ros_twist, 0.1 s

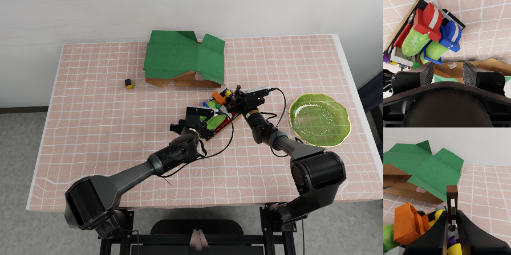R 448 -187 117, 89 21 -40, 23 -97 1, 10. L 310 -6 161, 63 -12 -77, 19 98 0, 43. Camera -6 1 915, 37 0 -93, -4 -100 -2

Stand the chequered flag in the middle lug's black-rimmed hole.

right_twist: {linear: {x: 0.004, y: -0.005, z: -0.028}, angular: {x: -0.01, y: -0.03, z: -0.02}}
right_gripper: {position: 0.000}
left_twist: {linear: {x: 0.000, y: 0.000, z: 0.000}, angular: {x: 0.00, y: 0.00, z: 0.00}}
left_gripper: {position: 0.043}
